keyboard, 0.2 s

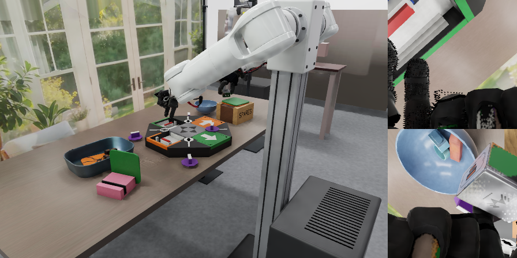R 172 415 1533, 3 99 -16, 100 -2 4, 39, tips -15 -127 197, -1 -165 193, 0 -131 118, 8 -123 102, 20 -127 101. L -120 472 1320, 1 100 0, -72 1 69, 19, tips -25 146 188, -11 161 180, -19 132 96, -3 134 89, 8 132 78. Camera 550, 0 38 92, 100 0 0

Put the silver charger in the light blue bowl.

R> a17 f3 w9 i2 e2 x39
